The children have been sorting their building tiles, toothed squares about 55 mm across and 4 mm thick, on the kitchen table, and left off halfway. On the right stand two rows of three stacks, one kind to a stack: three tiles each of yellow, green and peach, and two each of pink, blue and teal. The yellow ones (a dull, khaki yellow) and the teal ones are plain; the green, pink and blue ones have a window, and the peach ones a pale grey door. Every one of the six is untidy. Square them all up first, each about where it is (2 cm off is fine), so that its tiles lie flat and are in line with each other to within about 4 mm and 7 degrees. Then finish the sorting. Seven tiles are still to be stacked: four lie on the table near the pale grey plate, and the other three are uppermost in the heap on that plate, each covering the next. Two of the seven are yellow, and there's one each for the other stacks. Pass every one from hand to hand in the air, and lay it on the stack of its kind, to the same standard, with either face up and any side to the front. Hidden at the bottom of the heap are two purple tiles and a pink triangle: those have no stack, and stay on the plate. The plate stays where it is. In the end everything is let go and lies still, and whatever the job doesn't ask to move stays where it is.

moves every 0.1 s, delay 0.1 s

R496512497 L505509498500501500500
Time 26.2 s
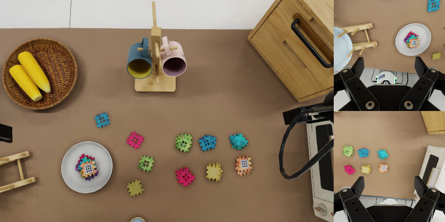C582 R580634264501600497599499513087e597588151 L397643252497599486599505514087e407585143

R491524493 L510519497501503500500
R485534488 L518527494501505500500
R479539483501501501500 L525530492502506500500
R477538478502503501500 L528529489503507499500
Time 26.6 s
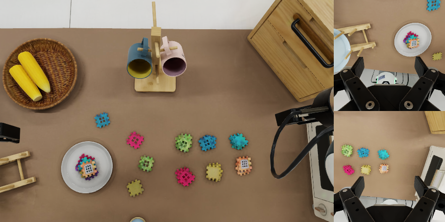C582 R577641264501600496599500514087e596588150 L400648251497599485599505512087e407585142

R477537475502503501500 L529527487504507499500
R478537474503503500500 L529525485505508499500
R478536474503504500500 L528524485505508499500
R478537474503504501500 L529525484505508498500
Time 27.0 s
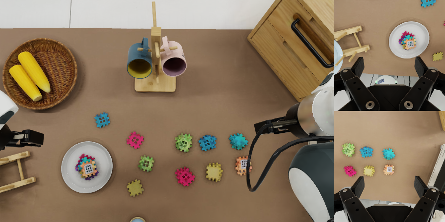C582 R570653259501600496599500514087e595587145 L409657250496599486600505505087e408584139

R478537474502504501500 L529525484504508498500
R479537475502504501500 L528525485504508498500
R479537476502504501500 L528525485504508498500
R479537477503503501500 L529525486504508498500
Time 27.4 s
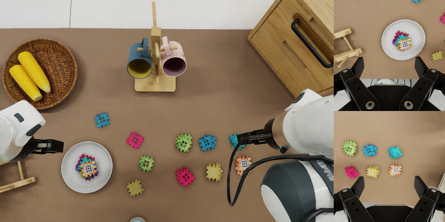C582 R563665253500600496599500512087e594586140 L417665246495599489600504499087e409584135

R479536477503503501500 L528525486504508498500
R479536477503503501500 L528525486504509498500
R479537477502504501500 L528525486504509498500
R480536478502504501500 L527525487504509498500
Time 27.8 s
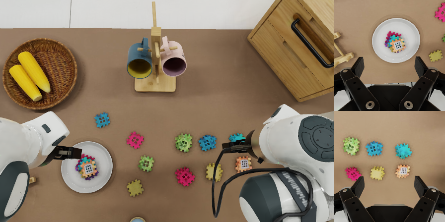C582 R557677248499600497599501511087e593586138 L426674243495599491600504491087e410583133

R481537480502504501500 L527525487504508498500
R481538481503504501500 L527525487504508498500
R481538481503504501500 L527525487504508498500
R481539482502503501500 L526526488504509498500
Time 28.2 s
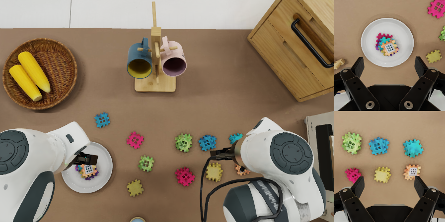C582 R551689243499600497600501510087e592586137 L434682241495600493599504484087e411583132

R482540483502503501500 L526526488504509497500
R482541486502503501500 L524527489504508497500
R487529491501503501500 L517518492503506498500
R489527493501503501500 L514517494503506498500
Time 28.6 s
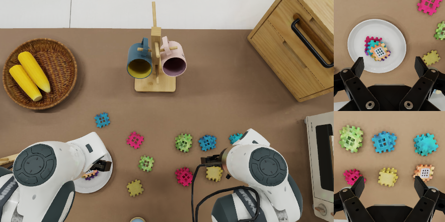C582 R546701238499600499600501509087e591586138 L442691237496600496597503477087e412583132

R491524496501503501500 L513516496503507498500
R492524496501503501500 L512517497503507498500
R493521496501503500500 L511516497502506498500
R494518498 L510514498502504498500
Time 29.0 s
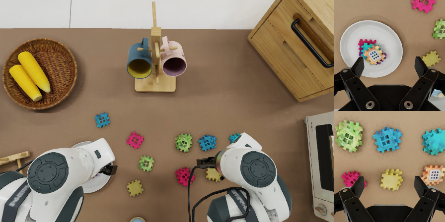C582 R544708236498600498600502508087e591587141 L445696236496600498596503472087e412583132

R495515499 L508512499502503498500
R496513500 L507511500501502498500
R497512500 L506509500
R498511500 L506509500
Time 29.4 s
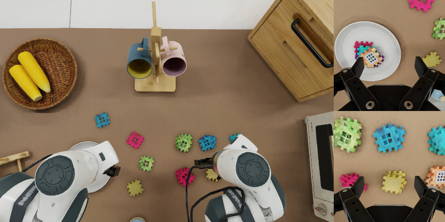C582 R543713235497600498600503507087e590587144 L446699235496600499596503471087e413584133

R498510501 L506509500
R498510501 L506509500
R498508501 L506507500
R498505501 L505504501
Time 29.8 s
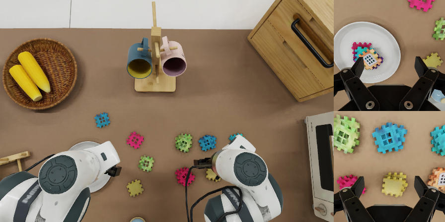C582 R542716235497600498600503507087e590588146 L447702235496600498595503470087e413584134

R498503501 L505502501
R498501501 L504501501
L504501501
L504501501
L504501501
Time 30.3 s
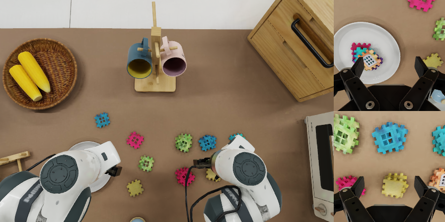C582 R542717235497600498600503506087e590588146 L447702235496600498595503470087e413584135

L504501501
L504501500
L503500500
hold
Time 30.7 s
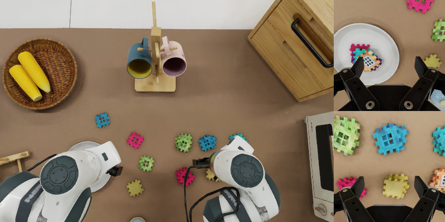C582 R542717235498600499600502506087e590588146 L448702235497600499595502470087e413584135

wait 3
R501501503
R502503505
R502504508
R502505510
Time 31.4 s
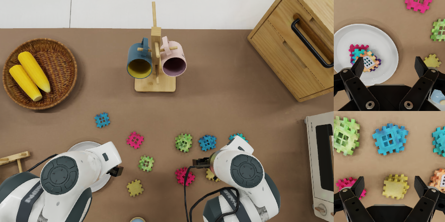C582 R542717235498600500600502506087e590588147 L448702235498600499595502469087e413584135

R503505512
R503504514
R503506512
R502507511
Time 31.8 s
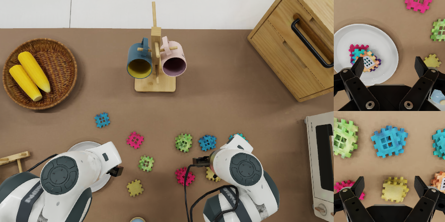C582 R542719237499600500600501506087e590588148 L448702235498600499595502469087e413584135

R501506508
R501507508
R501507507
R502506507
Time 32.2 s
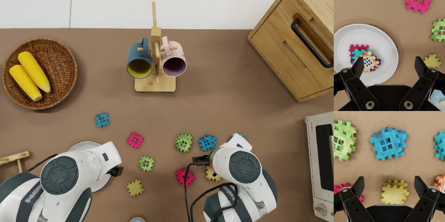C582 R542721237498600500600502506087e590589151 L448702235498600499595502469087e413584135

R502507507
R502508507
R502507506
R502507506
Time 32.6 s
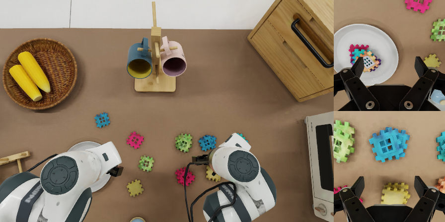C582 R542723237498600500600502506087e590589152 L448702235498600499595502469087e413584135

R502508506
R503507506
R503506506
R503505505
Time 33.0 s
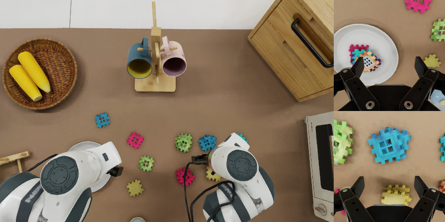C582 R542725238498600500600502506087e590590154 L448702235498600499595502469087e413584135

R503505505
R503505505
R503505505
R503505505
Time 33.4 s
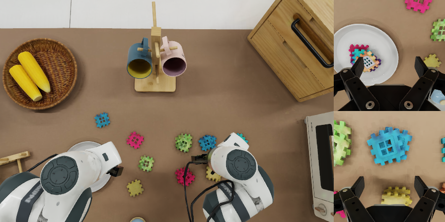C582 R542727238498600500600502506087e590590155 L448702235498600499595502469087e413584135

R503505505
R503505504
R503505504
R503505504
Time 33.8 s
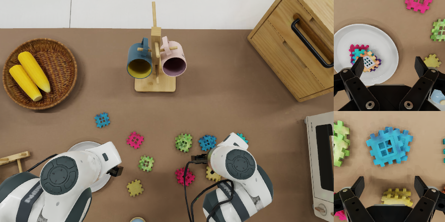C582 R542728238498600500600502506087e590591156 L448702235498600499595502469087e413584135

R503505504
R503506504
R503506504
R503506504
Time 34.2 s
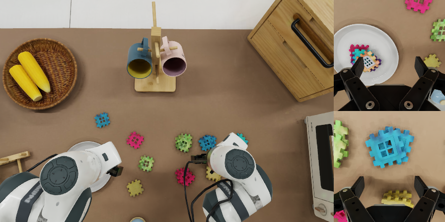C582 R542729238498600500600502506087e590591158 L448702235498600499595502469087e413584135

R503506504
R503505504
R503505504
R503505504
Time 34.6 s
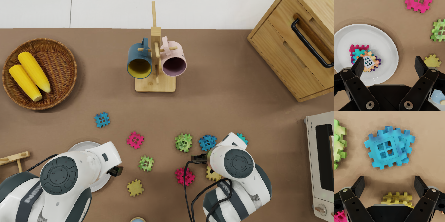C582 R542731238498600500600502506087e590592159 L448702235498600499595502469087e413584135

R503506504
R503506503
R503507503
R503509503
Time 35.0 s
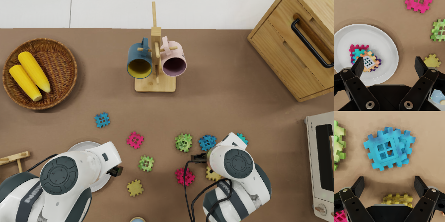C582 R542731238498600500600502506087e590592159 L448702235498600499595502469087e413584135

R500500500
R500500500500500500500
hold
hold
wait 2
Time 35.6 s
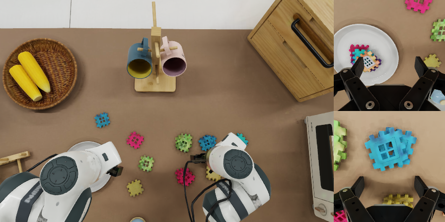C582 R541731238498600500600502506087e590592159 L448702235498600499595502469087e413584135

hold
hold
R502490500
R502480500
R501478500
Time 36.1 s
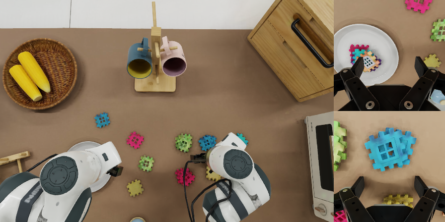C582 R542731239498600501600502506087e590592159 L448702235498600499595502469087e413584135

R501479499
R501481498499491500500
R500483497498482500500
R500484498498475500500
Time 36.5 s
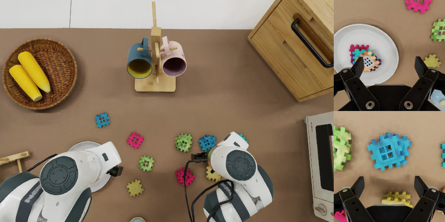C582 R542727240498600502600502508087e590591156 L448702235498600499595502469087e413584135

R499484499498472499500
R499485502498471499500
R498485503498470500500
R498487505498470500500
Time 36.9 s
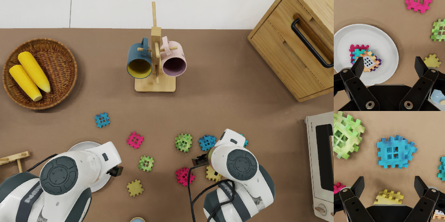C582 R542724240498600502594501533087e590590155 L448702235498600499595502469087e413584135

R498488506498469500500
R498490507498469500500
R498492508498469500500
R498495509498470500500
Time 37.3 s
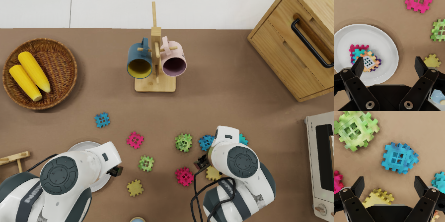C582 R542722243498600503581500559087e590590155 L448702235498600499595502469087e413584135

R497497509497470500500
R497500510497469500500
R497501511497469500500
R497502512498469499500
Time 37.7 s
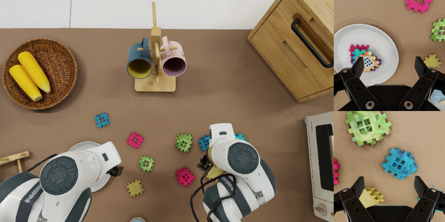C582 R541722245498600502561500579087e591591157 L448702235498600499595502469087e413584135

R498503512498469499500
R497503511498469499500
R497503511498469500500
R498504511498468500500
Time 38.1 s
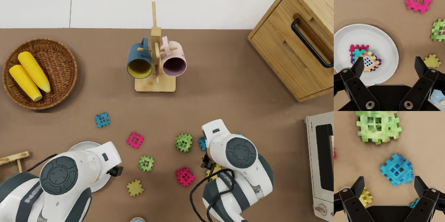C582 R541723247498600502536499593087e591592160 L448702235498600499595502469087e413584135

R498504511498468500500
R498505510498469500500
R497506510499469500500
R497503508499477500500
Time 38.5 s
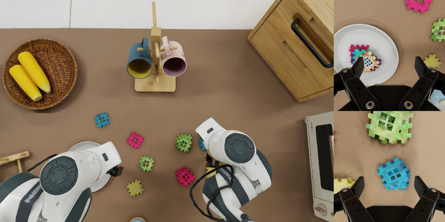C582 R541725249498600502508499600087e592594163 L448702235498600499595502469087e413584135

R497503507499477500500
R497502507499475501500
R498502506499472501500
R498502506499470501500
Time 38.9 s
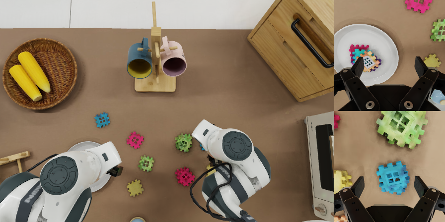C582 R541727250498600501485499599087e592595165 L448702235498600499595502469087e413584135

R498501506499478501500
R497500506499486501500
R497499506499492501500
R497498506500494501500
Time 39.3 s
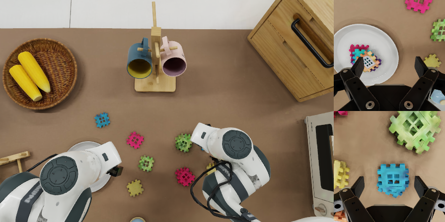C582 R541728250498600500468499595087e593595167 L448702235498600499595502469087e413584135

R497497505500495501500
R497497505500496501500
R497497505499496501500
R498497505499496501500
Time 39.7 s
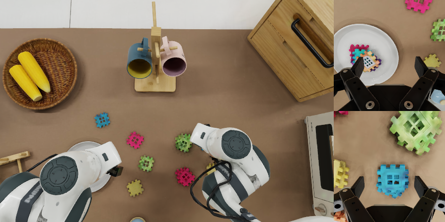C582 R541728250499600500466499594087e593595167 L448702235498600499595502469087e413584135

R498497505499496501500
R498497505499496501500
R498497505499497501500
R498497505499497501500
R498497505499497501500
R498497505499497501500
R498497505499497501500
R499498504499497501500
R500499502
hold
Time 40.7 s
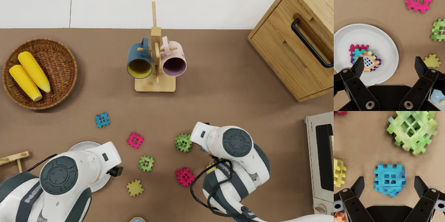C582 R540728251497600500464499593087e593596168 L448702235498600499595502469087e413584135

hold
hold
hold
hold
